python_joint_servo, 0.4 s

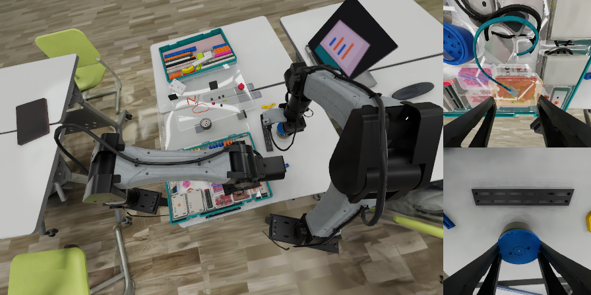R joints 13 113 84 -62 0 -93, 353 -228 53, -2 -1 -100, 96 28 -2, 55. L joints -74 123 101 -68 0 -99, 115 -85 57, -1 1 -100, 42 -91 -1, 64. Camera 32 -94 618, 34 15 -93, 18 -98 -10
right.servo_j([0.229, 1.976, 1.467, -1.085, 0.004, -1.626])
right.gripper.move(0.055)
left.servo_j([-1.286, 2.152, 1.755, -1.183, 0.005, -1.722])
left.gripper.move(0.064)

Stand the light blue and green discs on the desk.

right.servo_j([0.230, 1.978, 1.422, -1.044, 0.004, -1.626])
right.gripper.move(0.014)
left.servo_j([-1.276, 2.175, 1.733, -1.144, 0.004, -1.713])
left.gripper.move(0.023)
